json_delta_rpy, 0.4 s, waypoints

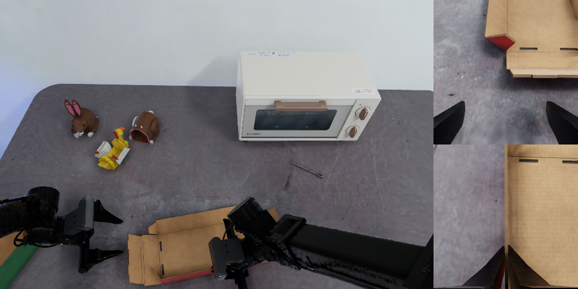R 200 -9 30, -7 59 -80, 98 18 5, 2. L 277 225 31, 14 -77 -63, -98 -18 1, 76. Camera 3 -5 739, 62 -1 -79, -1 -100 1

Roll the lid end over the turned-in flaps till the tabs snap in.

{"right": {"position": {"x": 4.7, "y": -0.7, "z": -1.1}, "rotation": {"roll": -0.5, "pitch": -1.0, "yaw": -1.0}, "grip": 0.00}, "left": {"position": {"x": 2.7, "y": -12.1, "z": -17.7}, "rotation": {"roll": -4.1, "pitch": -1.4, "yaw": 0.1}}}
